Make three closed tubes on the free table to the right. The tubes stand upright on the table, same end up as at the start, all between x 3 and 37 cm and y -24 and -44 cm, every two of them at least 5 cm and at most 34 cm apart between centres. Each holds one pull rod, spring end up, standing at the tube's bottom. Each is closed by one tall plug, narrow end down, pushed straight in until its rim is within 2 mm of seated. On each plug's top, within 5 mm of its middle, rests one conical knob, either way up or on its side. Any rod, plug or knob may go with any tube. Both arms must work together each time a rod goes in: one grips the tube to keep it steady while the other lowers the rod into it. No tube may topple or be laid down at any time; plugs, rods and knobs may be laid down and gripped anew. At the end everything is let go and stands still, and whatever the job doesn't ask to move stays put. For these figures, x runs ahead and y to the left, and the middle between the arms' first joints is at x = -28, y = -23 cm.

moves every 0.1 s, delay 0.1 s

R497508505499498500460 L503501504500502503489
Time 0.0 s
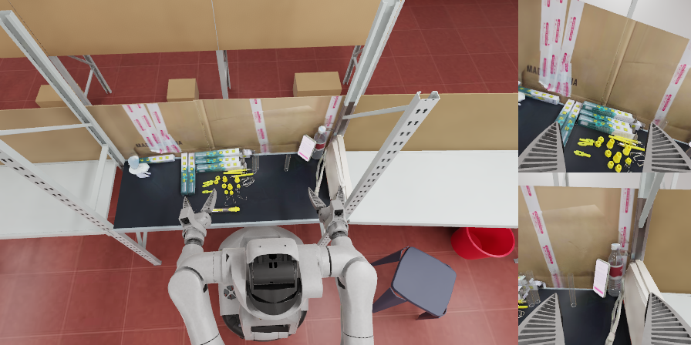C562 R571797391495537593600498506118e558758227 L441798385497535594594470514119e462758222

R494516511499497500460 L506502509500504506489
R491524517499496501460 L509503513499507509468e460517509
R489527520499494501460 L511503516499508510475e453520513
R488529521498494501467 L514503517500509511489
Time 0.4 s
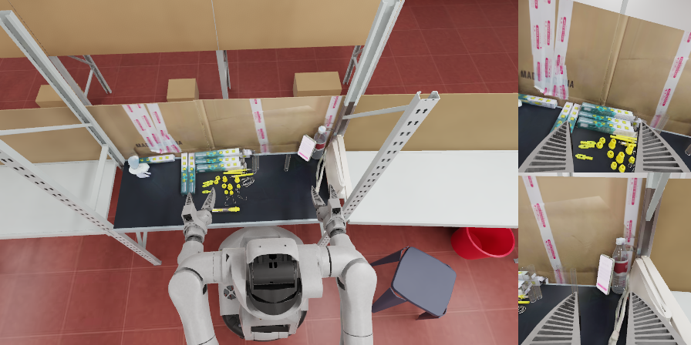C562 R568805395491538592599499510056e560765231 L442799388499536593597479509086e455762224

R493517515499496500489 L509502511500506507500
R492517515499496500500 L508502511500506507476
R489524518499495501500 L509503514500507509475
R488529521498494501500 L511503517500508511488
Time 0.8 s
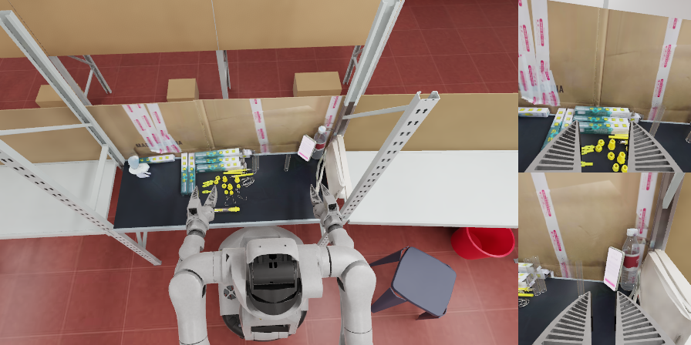C562 R565814401486540590599499516032e564774238 L446800393504537593600490500061e443768229

R490518515499496501500 L508502512500506507500
R490518515499496501500 L507502511500506507479
R488524518499495501500 L509503512499507509479
R486528521499494501500 L511503515499508511490
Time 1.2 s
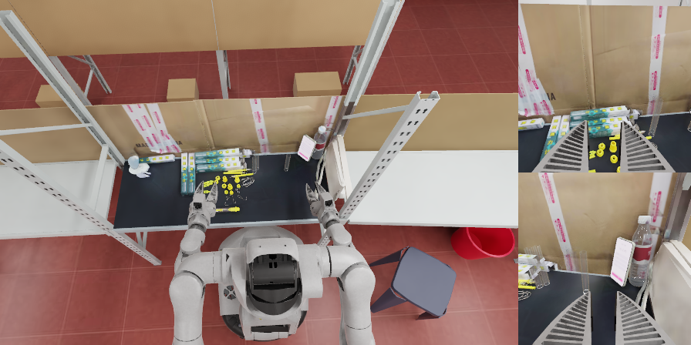C562 R561824407480542588598500522032e567781246 L449801398508538592600502491038e434774236

R490515516500496501500 L508501511500506508500e476507521
R491513519500496501500 L509501511500507509500e472505524
R488518524499496501500 L510504514499509512500
R490515521 L508503512500508511500
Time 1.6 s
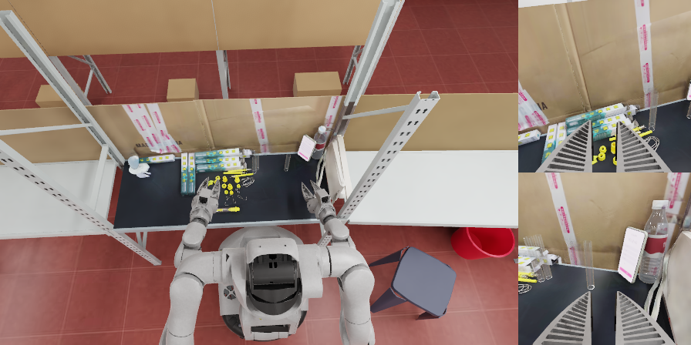C562 R557832413475544586596501528032e569787253 L453802403511541591597514481033e424777245

R493508516 L509502513500509512500
R495506515 L512504514499511515500
R498504510 L512503516499513517500
R500502504 L512502516500513518500
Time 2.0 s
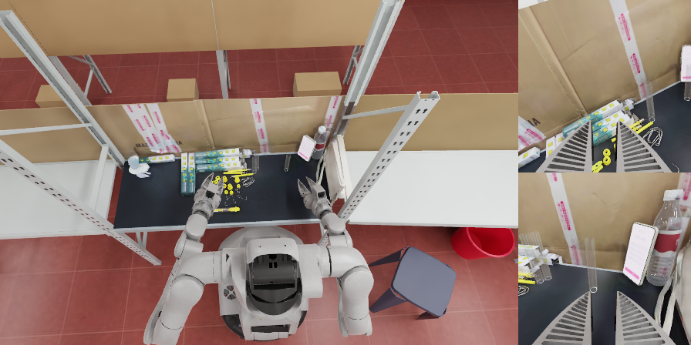C562 R554836419473544586596502529032e570791260 L457804408516545588590531468033e411777259

L511502516500513518500
L510502515500513518500
L508501515500513518500
L508501515500513518500
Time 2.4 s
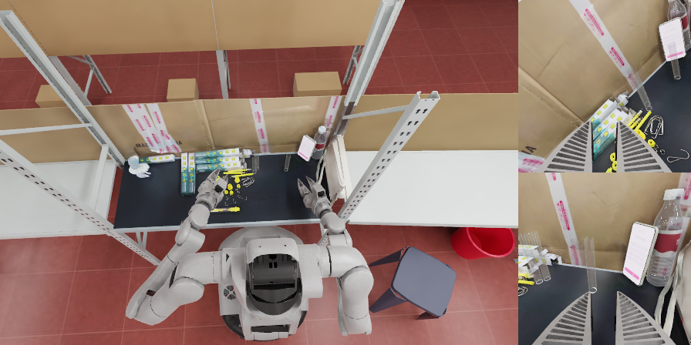C562 R554836420473544586596502529032e570791261 L462806413521551583573549452033e397772277

L506500515501512518500
L505499515501512518500
L505498515500512518500
L504496516501512518500
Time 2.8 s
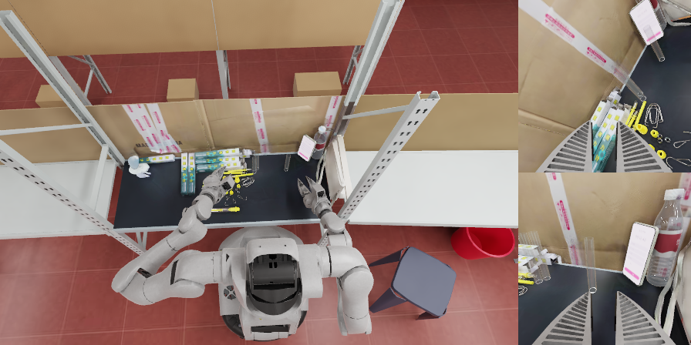C562 R554836420473544586596502529032e570791261 L467809417523558578550562439033e389761296

L502493518502512518500
L502493518502512518500
L502490520503512517500
L502487522504512516500
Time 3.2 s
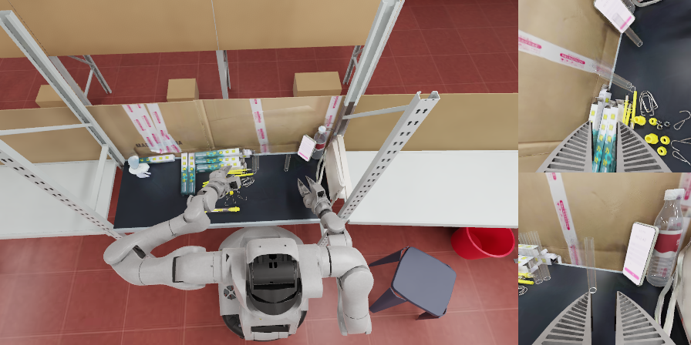C562 R554836420473544586596502529032e570791261 L470812419522566572522568430033e386748314

L505487521504513516500
L507488519504514516500
L508489518504514515500e505492518
L508493515503515514500e505496513
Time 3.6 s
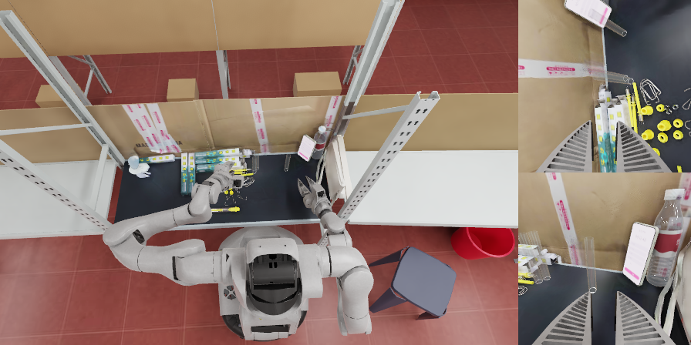C562 R554836420473544586596502529032e570791261 L472811425520570569492571430033e387740326

L510500510501515514500
L510501509501515514500
L510499510502516514500
L509499509502516514500
